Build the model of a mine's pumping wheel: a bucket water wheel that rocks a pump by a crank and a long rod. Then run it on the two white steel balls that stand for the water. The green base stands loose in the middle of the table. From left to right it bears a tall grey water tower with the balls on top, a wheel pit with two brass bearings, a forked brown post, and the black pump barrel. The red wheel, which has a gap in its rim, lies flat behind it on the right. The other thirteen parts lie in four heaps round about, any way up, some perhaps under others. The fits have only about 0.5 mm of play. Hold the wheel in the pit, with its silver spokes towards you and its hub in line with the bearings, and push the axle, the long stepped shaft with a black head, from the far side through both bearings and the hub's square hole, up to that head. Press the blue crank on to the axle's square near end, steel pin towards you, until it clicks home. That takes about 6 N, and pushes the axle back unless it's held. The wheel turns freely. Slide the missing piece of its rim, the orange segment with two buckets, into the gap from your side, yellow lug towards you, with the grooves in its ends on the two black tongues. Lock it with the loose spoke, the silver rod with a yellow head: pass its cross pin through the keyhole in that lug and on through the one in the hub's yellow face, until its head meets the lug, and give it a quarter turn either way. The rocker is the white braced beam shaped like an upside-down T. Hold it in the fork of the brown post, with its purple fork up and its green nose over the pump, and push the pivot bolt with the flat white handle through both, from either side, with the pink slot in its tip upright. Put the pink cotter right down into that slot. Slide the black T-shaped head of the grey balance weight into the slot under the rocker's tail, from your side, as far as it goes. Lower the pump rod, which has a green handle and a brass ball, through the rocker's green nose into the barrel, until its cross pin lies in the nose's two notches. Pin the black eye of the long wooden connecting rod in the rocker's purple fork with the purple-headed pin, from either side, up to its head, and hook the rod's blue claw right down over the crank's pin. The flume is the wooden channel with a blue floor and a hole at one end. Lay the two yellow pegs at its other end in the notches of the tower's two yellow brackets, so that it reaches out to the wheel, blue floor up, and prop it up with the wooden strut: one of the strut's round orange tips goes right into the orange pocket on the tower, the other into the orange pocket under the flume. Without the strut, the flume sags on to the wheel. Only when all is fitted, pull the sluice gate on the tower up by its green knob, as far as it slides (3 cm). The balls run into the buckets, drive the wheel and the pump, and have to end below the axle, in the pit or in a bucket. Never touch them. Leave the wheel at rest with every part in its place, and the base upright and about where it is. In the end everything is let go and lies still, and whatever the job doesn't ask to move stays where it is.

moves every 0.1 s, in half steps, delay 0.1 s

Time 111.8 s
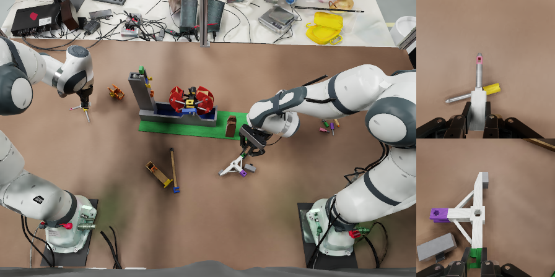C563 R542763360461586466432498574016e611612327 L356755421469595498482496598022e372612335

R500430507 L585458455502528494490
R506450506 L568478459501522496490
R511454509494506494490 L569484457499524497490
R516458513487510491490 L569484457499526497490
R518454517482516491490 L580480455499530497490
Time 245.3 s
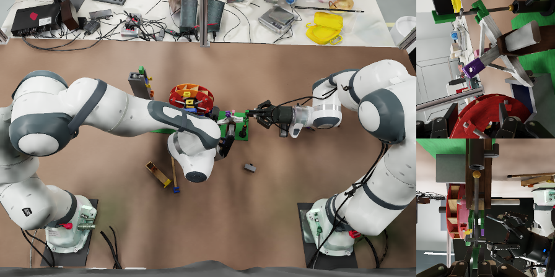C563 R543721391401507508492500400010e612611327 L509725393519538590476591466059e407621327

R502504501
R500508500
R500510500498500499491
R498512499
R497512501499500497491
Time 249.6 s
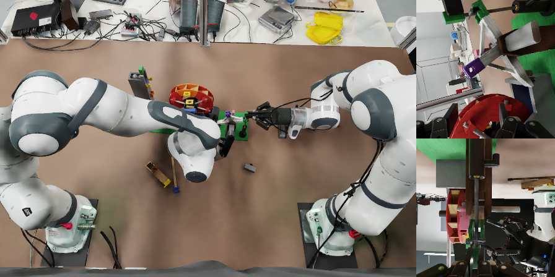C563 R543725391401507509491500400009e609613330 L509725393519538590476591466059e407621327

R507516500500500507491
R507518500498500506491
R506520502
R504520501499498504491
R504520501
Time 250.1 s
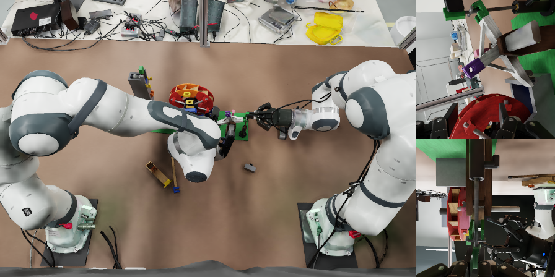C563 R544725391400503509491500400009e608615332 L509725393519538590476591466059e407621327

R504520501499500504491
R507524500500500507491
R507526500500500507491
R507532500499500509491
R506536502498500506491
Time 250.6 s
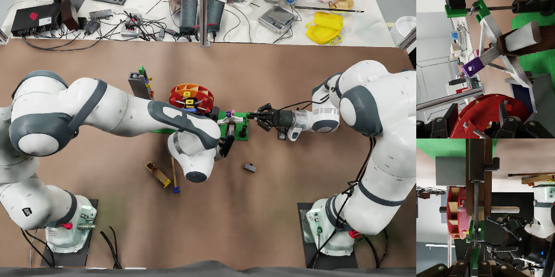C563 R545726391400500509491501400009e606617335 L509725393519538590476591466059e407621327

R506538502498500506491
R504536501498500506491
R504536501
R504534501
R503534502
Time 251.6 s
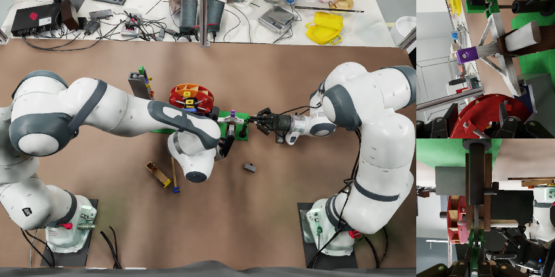C563 R546734391400496508492501400009e600625343 L509725393519538590476591466059e407621327

R496532502498500499491
R494534501498500496491
R492536502497500493491
R490538501498500492491
R490536501498500492491
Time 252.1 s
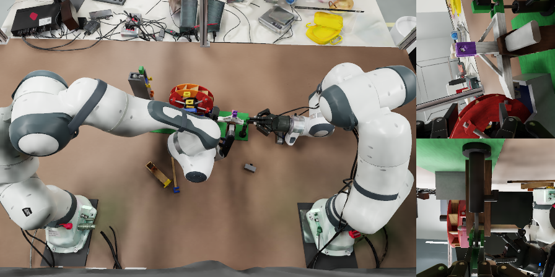C563 R546736391400497508492500400009e599627345 L509725393519538590476591466059e407621327

R490534501497500493491
R492528502
R492526502
R492526502
R492524502
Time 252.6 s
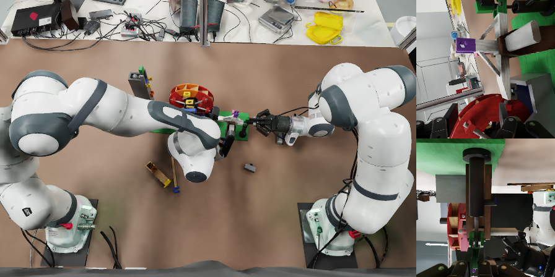C563 R545737391400499508492500400009e599627345 L509725393519538590476591466059e407621327

R492520502
R494510501
hold
R500496500
R500494500
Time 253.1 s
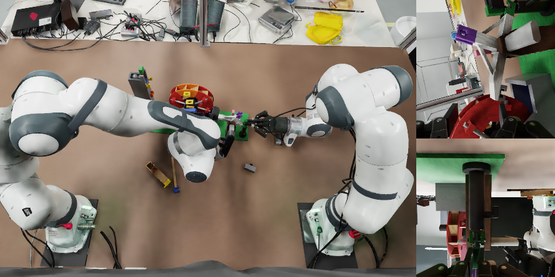C563 R544741391400501508492500400009e598628346 L509725393519538590476591466059e407621327

R501492498
R501492498
R501492498
R501492498
R501494498502500501526 L474486502494494491500
R501494498502500501526 L448470506488490482500
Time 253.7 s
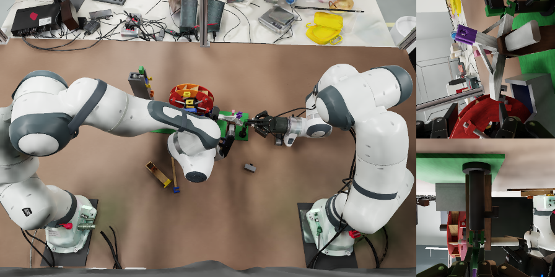C563 R544741391400501508492499400009e598628346 L509725393519538590477591466059e406620327

R501494498502500501526 L448470506487490484500
R502498497500500500515 L423456507483486482500
R505500496 L404446504480482480500
R505502496 L408448497482482481500
R509502497 L400446496481482478500
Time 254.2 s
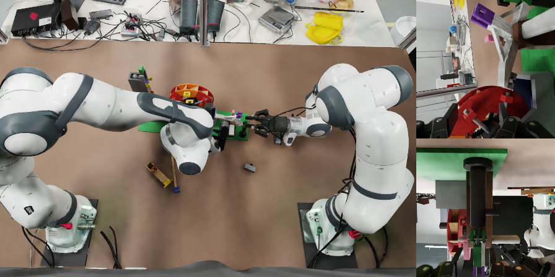C563 R544740391400500508492500400035e598628346 L503722397518544588490590457059e401616325

R515502495 L393448494480480475500
R516502494 L397454492481480478500
R522500493 L391454495479476477500
R525500490 L387454497480474475500
R525500488 L395460495482476476500
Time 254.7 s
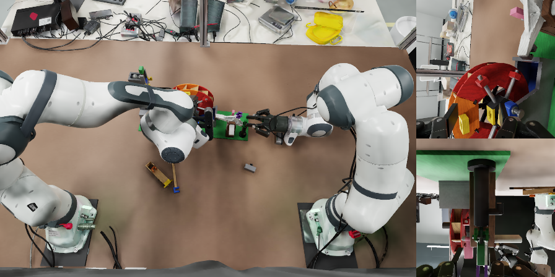C563 R545740392400500509491500400035e599628346 L489715398516552584508584447059e389609316

R530498484 L391462498482474476500
R531498482 L387464497480474475500
R529498481 L397468497482476476500
R537498481 L394468497482474476500
R544496481 L390470497482470473500
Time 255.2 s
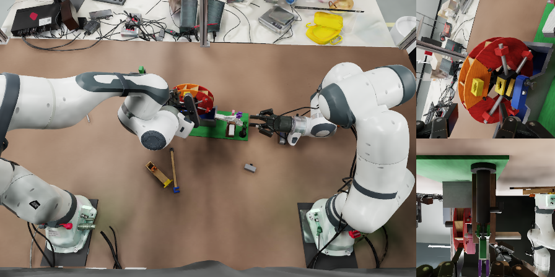C563 R549740392400500510490500400035e600628347 L473711400513559579528575439059e379604306

R541496482 L402474495484474477500
R540484486496498499500 L398476498484472477484
R538472487494496498500 L394478497482470476484
R530466487493496500500 L405480495485474478485
R512440493487496501500 L406482498486474481500
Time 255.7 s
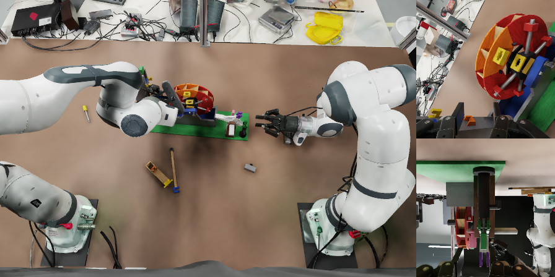C563 R556739392400500509491499400035e603627347 L457709402510567574549562438043e372603298

R491416499483496501500 L407484496486474481500
R481412500481494500500 L415486494487478484500
R474404500481494497500 L418490496488480485500
R471402497481494497500 L421490496490480486500
R469400496478494497500 L423492497490480486500
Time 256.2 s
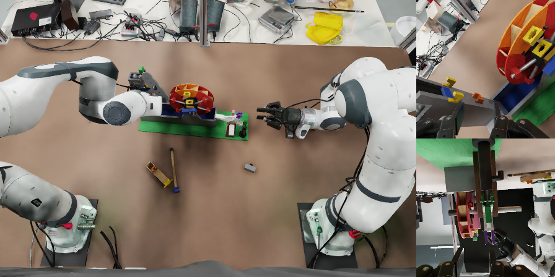C563 R554726395400499508492491401035e608620340 L444708404507572569565549442043e367603292

R478426490483496496500 L442490493492486490500
R478428493482496495507 L442492493492486490500
R478426493481496497507 L440494494491484489500
R473418497479494496507 L431496495489482488500
R480434494483494496500 L443494496492486490500
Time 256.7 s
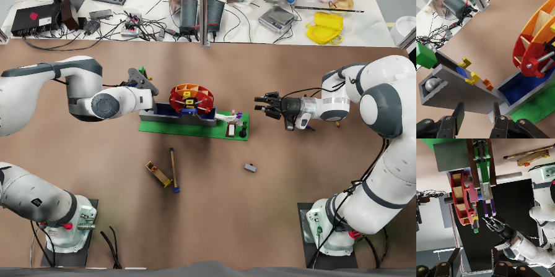C563 R549712398400499507493482402043e615611329 L434710405505576565575541447043e364603289

R478430497483494496500 L441494495492486490500
R476424501482494495500 L437498494492482490500
R472418506479494496500 L428500496491480489500
R476434503484494495500 L441498495492484490500
R475428505484494495500 L436500496492482490500
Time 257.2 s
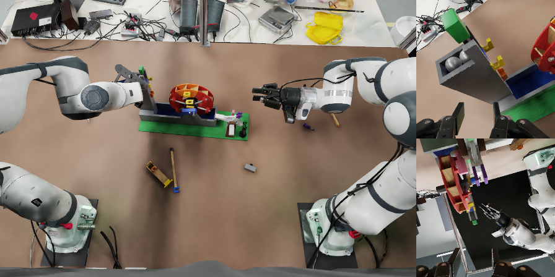C563 R545698400400499505495472404043e622607320 L425712406502580561583532454043e361603288

R472426506483494493500 L430504494492480487500
R466418508480494494500 L418508496488476485500
R471436505484494495500 L434504495491482489500
R471432505484494495500 L431506495491480489500
R471430507483494493500 L431510495492478487500
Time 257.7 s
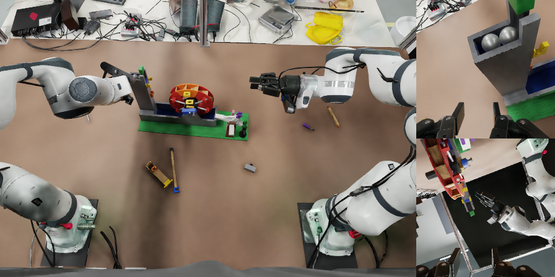C563 R540685402400498504497464407043e628605313 L413715408500583555590524465043e359603288

R467420510478494493500 L424514495490474486500
R472436506484494492500 L440510494492482490500
R471432507486494493500 L434514495491478489500
R470428509483496493500 L428522496490476486500
R469430511483496493500 L425526498490474486500
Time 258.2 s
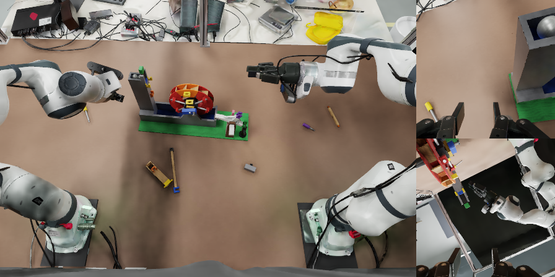C563 R536672405400499502499455411043e632604309 L402719409497586550596516478043e358603288

R467432510483496493500 L418534501487470487500
R471436507486496493500 L417542503487468487500
R474444507486496493500 L423546504487470487500
R481464504488496492500e498498489 L423554507487470487500e502496544
R487482501493496493500e496498492 L424560510486468486500
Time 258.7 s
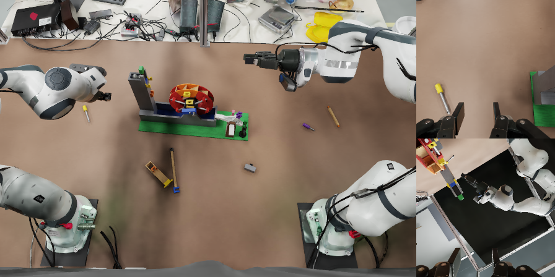C563 R531659407400499501500448415043e634604306 L387724409495590544600508496043e357603290

R494496498496498492500 L426560511484466487500
R497504501496498492500 L429562513486464488500
R499504502496498492500 L431562517488464490500
R497504501496498492500 L429562520489464491500
R497502501497500493500 L449546519493474493500
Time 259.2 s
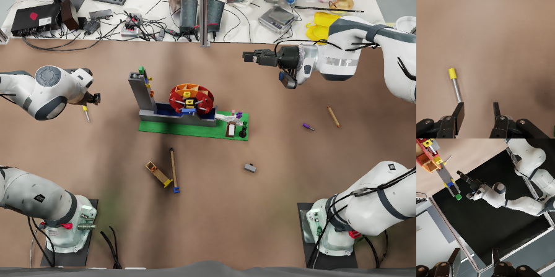C563 R530658407400500500500446416043e633603305 L372735409492593535599502516043e358603299

L446550520492474494500
L444552520490470493500
L439554520491468492500
L441556521493472493500
L448554521493478496500
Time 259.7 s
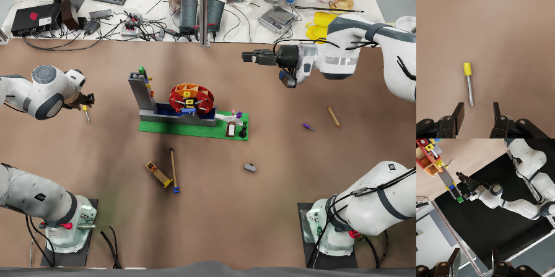C563 R530658407400503500499446416043e633603305 L362744411491595528595500533043e360604310

L456548519495482497500
L470534516497488498500
L479530517498492499500
L486526514
L488524514
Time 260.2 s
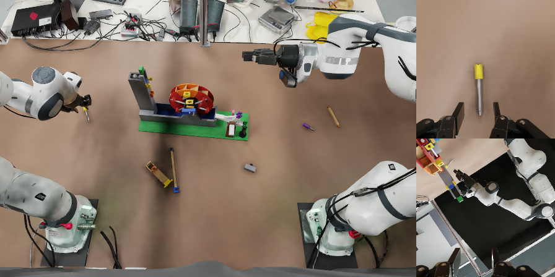C563 R530658407400503500499446416043e633603305 L356751412489596525591500541043e362605319

L488524514
L488524514
L488522514
L490524512
L491518511498494499500
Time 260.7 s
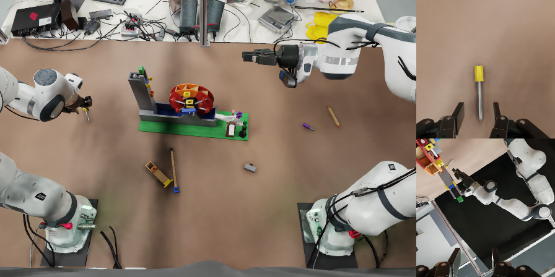C563 R530658407400503500499446416043e633603305 L355755413489596525591500541043e363607324

L491512511
L493506510
L496504509
L497502508
L497504505
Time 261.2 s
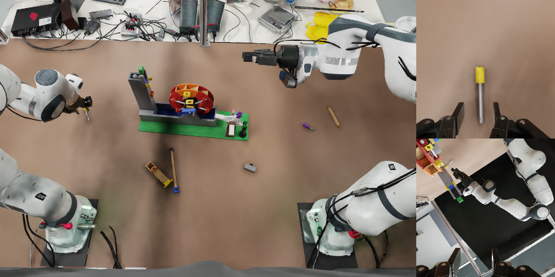C563 R530658407400503500499446416043e634603305 L354756414489596525591500542043e363608326

L498504506
L499504504
hold
hold
hold
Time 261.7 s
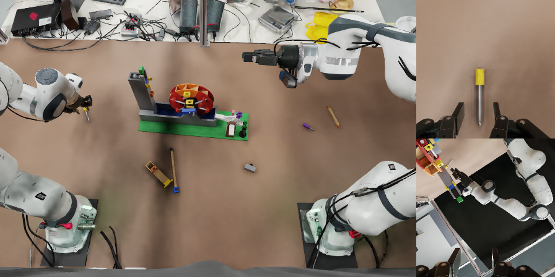C563 R530658407400503500499446416043e634603305 L354757415489596524590499544043e364608327

hold
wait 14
L500510500
L498522503
L497534505
L494544508
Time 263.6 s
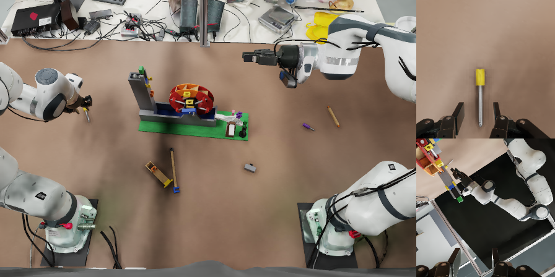C563 R530658407400503500499446416043e634603305 L354757415489596524590499543043e364608328

L493554510
L491556513
L491546513
L492540516
L493534514
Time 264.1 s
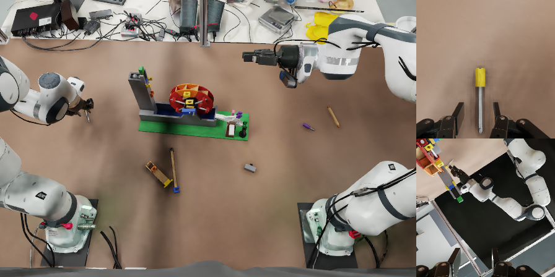C563 R530658407400503500499446416043e634603305 L353764415489597524590499543043e365611334

L496532514
L494532513
L495532511
L495532511
L495528511
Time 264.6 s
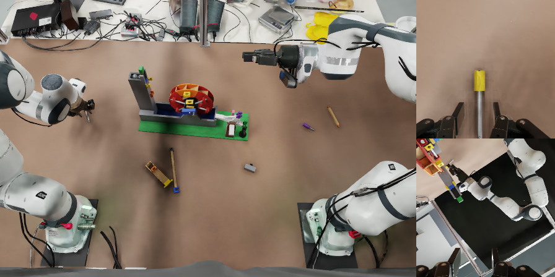C563 R530658407400503500499446416043e634603305 L352767416489597524590499543043e366613338

L496522509
L497518508
L497514508
L498512506
L498512506
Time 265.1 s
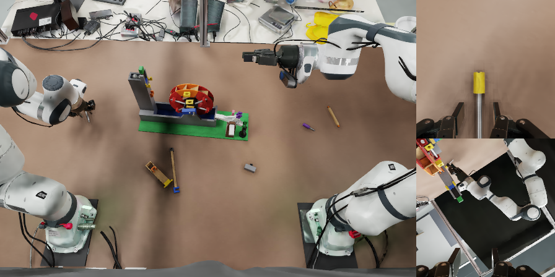C563 R530658407400503500499446416043e634603305 L352769417489597524590500543043e367615341

L498512503
L498510503
L499506502
hold
hold
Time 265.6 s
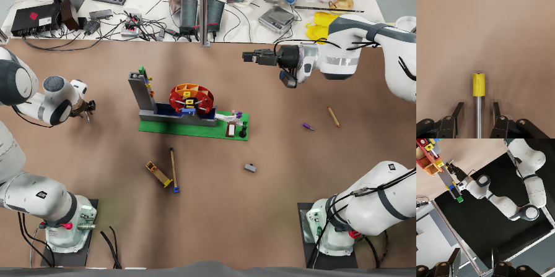C563 R530658407400503500499446416043e634603305 L352771418489596524590500543043e367616342

hold
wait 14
L502496497
L502494497
L502496494
L502496494
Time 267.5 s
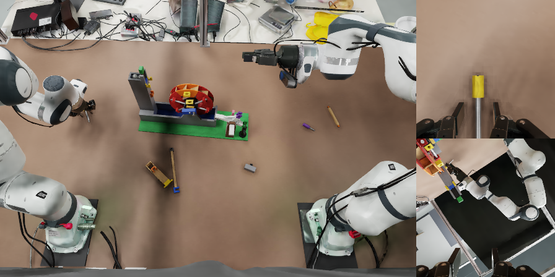C563 R530658407400503500499446416043e634603305 L352770418489596525590499543043e367616342

L501498491
L501500491
L501500491
L500502493
L500500493
L501500496
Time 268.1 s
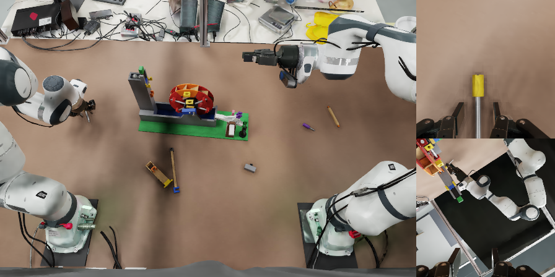C563 R530658407400503500499446416043e634603305 L352770418489596524590499543043e367615342

hold
hold
hold
hold
L500500500500500500460
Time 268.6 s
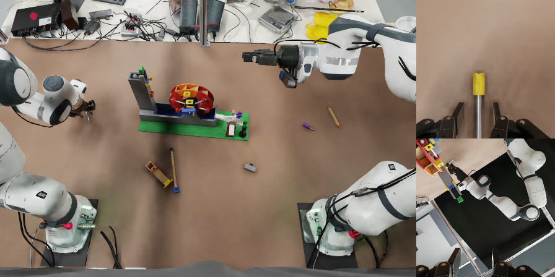C563 R530658407400503500499446416043e634603305 L352770417489596524590499543043e367615342

L500500500500500500460
L500500500500500500460
L500500500500500500475
L500500500500500500490
L500500500500500500493
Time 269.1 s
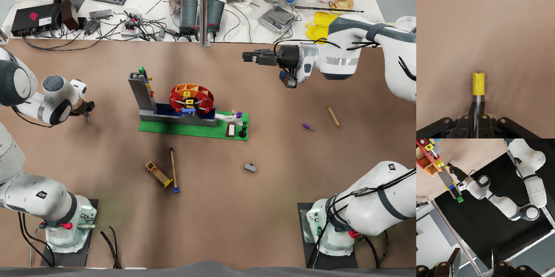C563 R530658407400503500499446416043e634603305 L352770417489596524590499543007e367615341

L500500500500500500493
L500500500500500500493
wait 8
R470502502 L500490500
R440502501 L500478500
R430504501 L500474500
R417510505 L502454501
R415512513 L503438499
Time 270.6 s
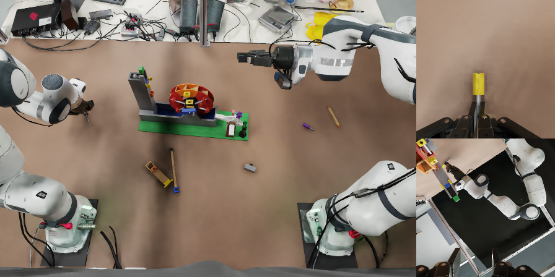C563 R524657405400501499500445416043e632603306 L352768418489596524590500544007e366614339

R436510517 L507418497
R458508520 L509404497499506497493
R480506520 L506422494501506496493
R491502521 L517422492500512493493
R493500517 L531426489499516490493
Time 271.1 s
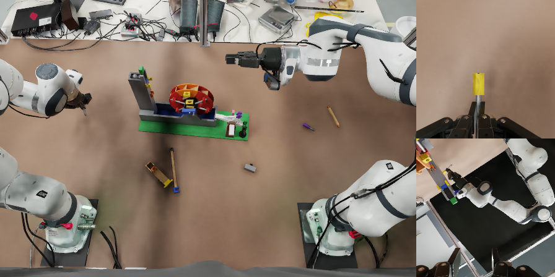C563 R515658404400502499500445416043e628604308 L354754418490597523590499544007e364608326

R493500517 L543424490496520488493
R495502516 L535442494498516492493
R493504510 L538438496499518490493
R496504507 L544434495499520487493
R498504503 L555428496498522484493
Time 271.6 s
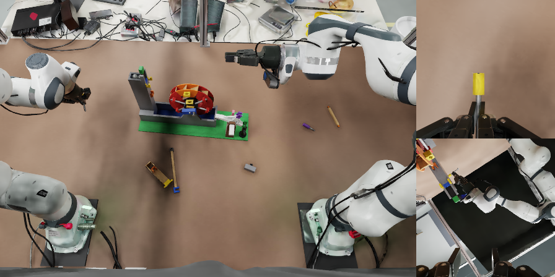C563 R515658406400502500499446416043e627604309 L360742416497598522593495536007e362604313

L548436500501520488493
L550432504501520488493
R504496498 L553428506502522487493
R502496497 L558422507501524484493
R502496497 L547434512502520487493
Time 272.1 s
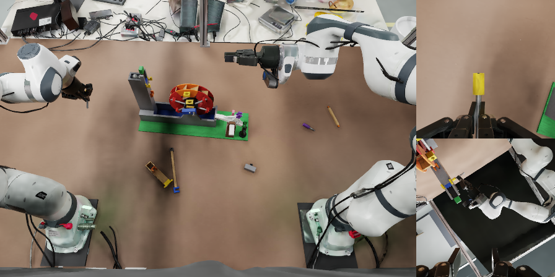C563 R515659407400503500498446416043e626604309 L370731413507598519596488525007e360603302

R501496496 L548430515503520485493
R501496496 L551430514503520485493
R502496497 L558424514502524482493
R502496497 L548434515503520485493
R502496497 L549432516504520483493
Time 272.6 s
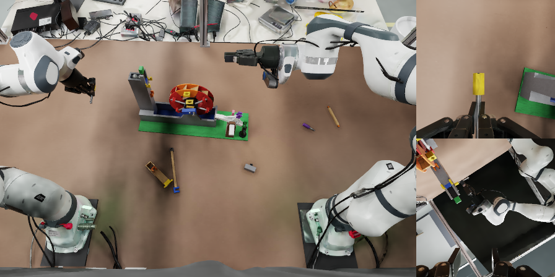C563 R514659407400503500498446416043e626604309 L381719412518597517597480513007e358603294

R502496497 L555430515505522482493
R502496497 L562426515506524480493
R502496497 L551436517505520484493e499500494
R502496497 L554434516507520483493e501500498
R502496497 L558432517505522482493
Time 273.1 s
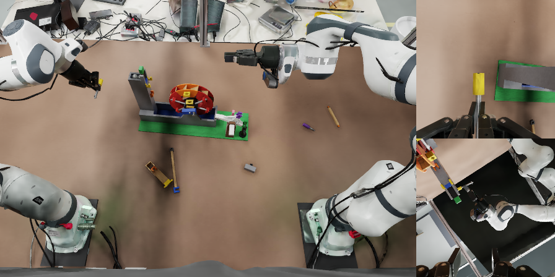C563 R514659407400503500498446416043e626604309 L391708410529595515596471501007e355603290

R502496497 L568428516506524480493
R502496497 L557438519505520484493
R502496497 L562438519508522484493
L567436518509522482493
L574432518510524478493
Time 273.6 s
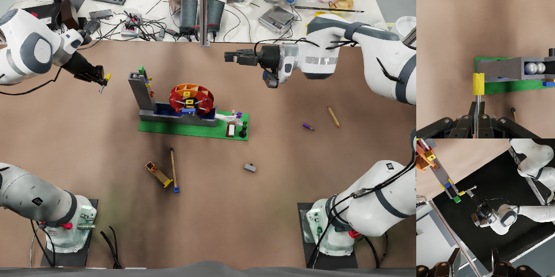C563 R515658407400503500499446416043e627604309 L402698409540591511592461489007e354604288

L557444519508520481493
R501504498 L557444519509520479493
R501504498 L562442519510522478493
R501504498 L572438519511524476493
R501504498 L580434517514524476493
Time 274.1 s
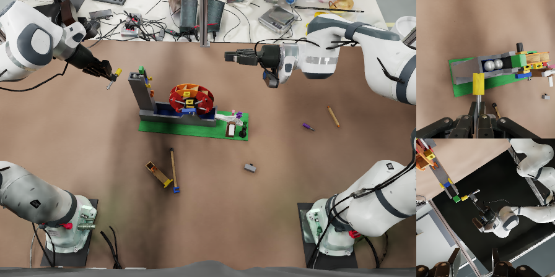C563 R515658407400502500499446416043e627604309 L414688407552585507584451475007e352604288

R501504498 L584436517515524474493
R501504498 L568448521513520477493
L568452521513520477493
L572452521514520476493
L573454524515520477493
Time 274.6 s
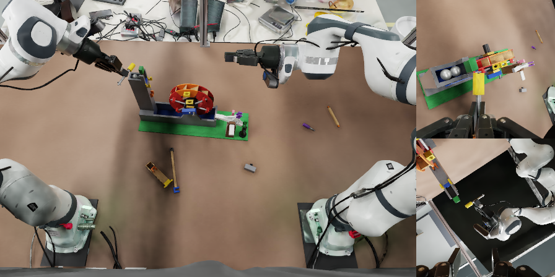C563 R515658407400502500499445416043e627604309 L428679405564577503571442461007e351604290

L582458525517522475493
L588462527518522473493
L586468530517520475493
L589476535517520475493
L594480538519520474493
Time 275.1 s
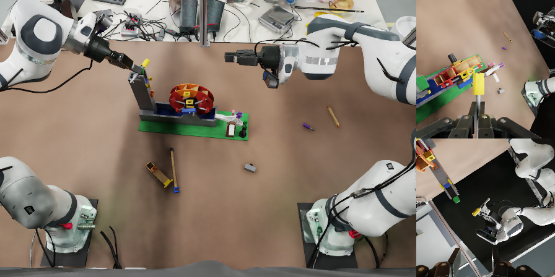C563 R515659407400502500499445416043e627604309 L443670401577564499554435447007e350604292

L591486541518518476493
L594492543521516475493
L597496542522516474493
L591500543521514475493
L594506543521514475493
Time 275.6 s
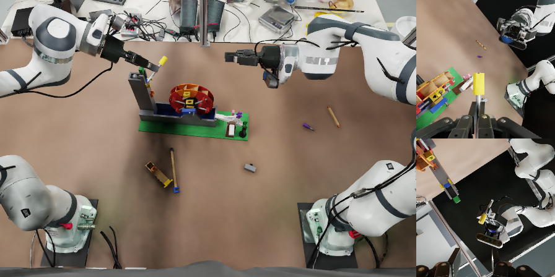C563 R515659407400502500499445416043e627604309 L460665399587549493533432434007e353603298

L598508543522512474493
L591512543523510477493
L593520545523510477493
L587524546522508478493
L580526546520506480493
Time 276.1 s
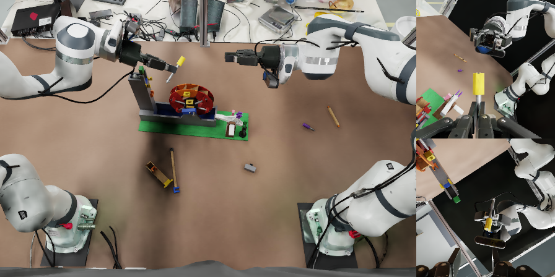C563 R515659407400502500499445416043e627604309 L475663397593533487513435425007e359603305

L569528548517502485493
L559528549516500487493
L550526547514500490493
L543526548513498492493
L538528547512498493493
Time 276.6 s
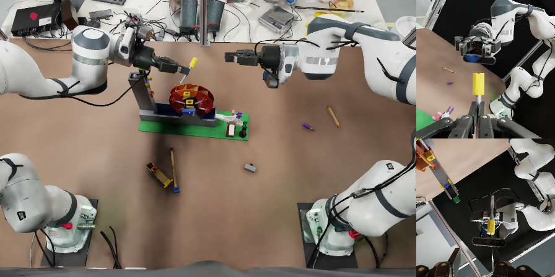C563 R515659407400502500499445416043e627604309 L485664396596523484501440420007e366603310

L537528546511496495493
L535530545511496495493
L535530545509496497493
L535532545509496497493
L530532546508496498493
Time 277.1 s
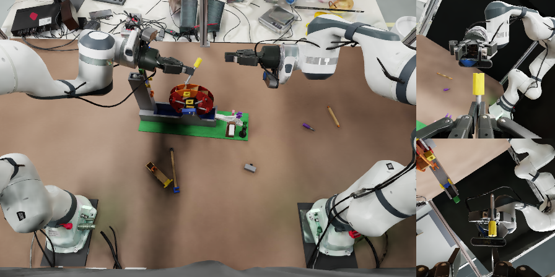C563 R515659407400502500499446416043e627604309 L489664396597519483497443418007e369604312

L525530545507494500493
L520530547506494502493
L518528545506494502493
L516528544506494502493
L516528544506492502493
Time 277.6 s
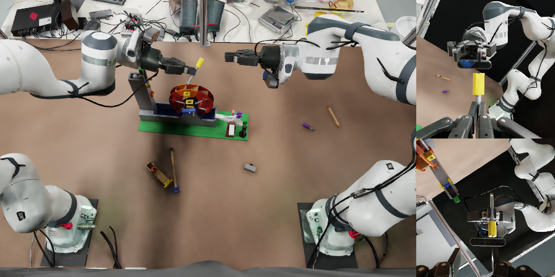C563 R515659407400502500499446416043e627604309 L491664396597517483495444417007e371604313

L514532540505494503493
L510532533502494504493
L507524522
L502512511
hold
